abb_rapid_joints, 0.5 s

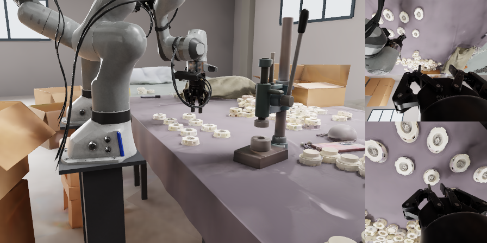R joints 33 19 5 -132 -4 150 11, 416 76 61, 0 0 -100, -52 85 0, 36. L joints 2 -64 8 -160 4 126 8, 352 307 417, 51 0 -86, 1 100 0, 88. Camera -124 -1201 335, 34 91 -23, 94 -35 0
T_ROB_R: MoveAbsJ [33.1,18.7,4.8,-131.7,-3.9,149.9,10.7], vmax, fine, tool0;
T_ROB_R: g_MoveTo 36.2;
T_ROB_L: MoveAbsJ [1.9,-64.0,8.4,-159.6,4.2,126.0,8.1], vmax, fine, tool0;
T_ROB_L: g_MoveTo 87.6;

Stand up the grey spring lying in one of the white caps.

T_ROB_R: MoveAbsJ [35.4,24.2,7.4,-122.8,-5.8,146.2,7.2], vmax, fine, tool0;
T_ROB_R: g_MoveTo 36.0;
